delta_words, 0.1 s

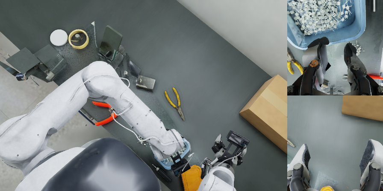R 328 1104 56, 40 63 67, 86 -1 -51, 89. L 81 1228 41, 2 100 -1, -86 1 -50, 25. Camera 1308, 0 98 21, 100 0 0

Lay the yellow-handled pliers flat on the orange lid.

R left 36 down 20 away 42 tipnear 6 ccw 11 close 21 L left 51 up 19 away 32 tipnear 2 ccw 11 tipright 2 open 41
